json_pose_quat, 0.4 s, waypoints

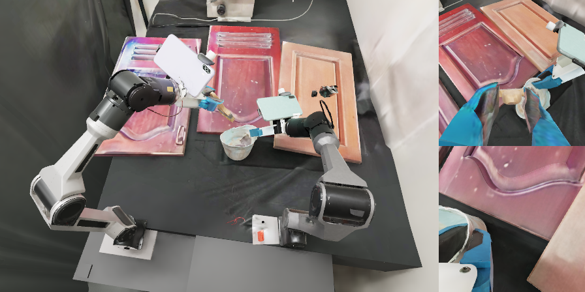R 329 -163 91, 46 42 -78, 34 -90 -28, 7. L 322 -26 308, 51 -54 -67, -73 -68 0, 24. Camera -160 -35 883, 48 0 -88, -1 -100 -1
{"right": {"position": [0.329, -0.163, 0.091], "rotation": [0.185, -0.936, -0.127, -0.271], "gripper": 0.007}, "left": {"position": [0.322, -0.026, 0.308], "rotation": [0.163, 0.838, -0.364, 0.374], "gripper": 0.024}}

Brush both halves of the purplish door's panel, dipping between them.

{"right": {"position": [0.329, -0.163, 0.092], "rotation": [0.186, -0.936, -0.127, -0.271], "gripper": 0.005}, "left": {"position": [0.351, 0.022, 0.295], "rotation": [0.139, 0.861, -0.305, 0.383], "gripper": 0.000}}
